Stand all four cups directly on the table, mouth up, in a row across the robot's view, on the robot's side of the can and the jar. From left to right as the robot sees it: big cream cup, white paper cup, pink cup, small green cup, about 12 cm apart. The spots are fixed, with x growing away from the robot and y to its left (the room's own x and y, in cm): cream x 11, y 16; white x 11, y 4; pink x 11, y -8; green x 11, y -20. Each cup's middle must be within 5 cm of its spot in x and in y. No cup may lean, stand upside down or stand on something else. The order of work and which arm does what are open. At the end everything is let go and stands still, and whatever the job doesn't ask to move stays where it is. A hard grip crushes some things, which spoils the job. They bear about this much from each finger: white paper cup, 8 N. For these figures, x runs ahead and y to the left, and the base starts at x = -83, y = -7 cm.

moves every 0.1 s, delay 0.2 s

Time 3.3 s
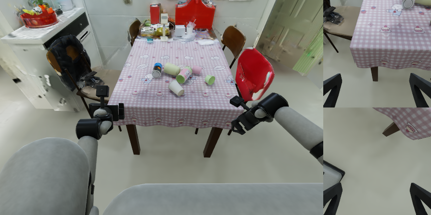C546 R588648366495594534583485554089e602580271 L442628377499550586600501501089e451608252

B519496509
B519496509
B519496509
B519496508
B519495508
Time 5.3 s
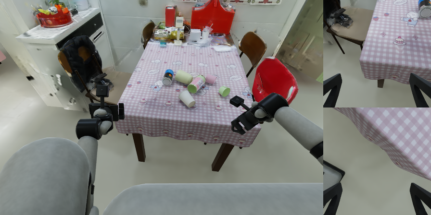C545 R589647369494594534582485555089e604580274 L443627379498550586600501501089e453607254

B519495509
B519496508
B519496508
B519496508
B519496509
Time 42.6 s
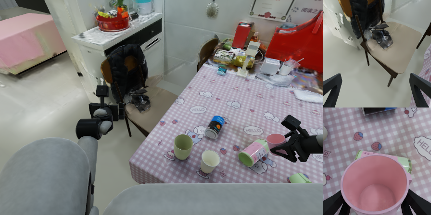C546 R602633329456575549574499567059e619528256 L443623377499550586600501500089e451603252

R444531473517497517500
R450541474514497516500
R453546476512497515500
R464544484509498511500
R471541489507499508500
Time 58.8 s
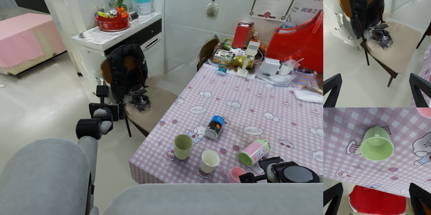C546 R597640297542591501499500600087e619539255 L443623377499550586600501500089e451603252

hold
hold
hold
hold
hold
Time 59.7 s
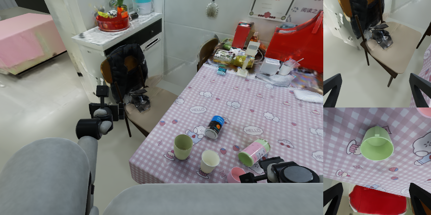C546 R597640297542591501499500600087e619539255 L443623377499550586600501500089e451603252

done
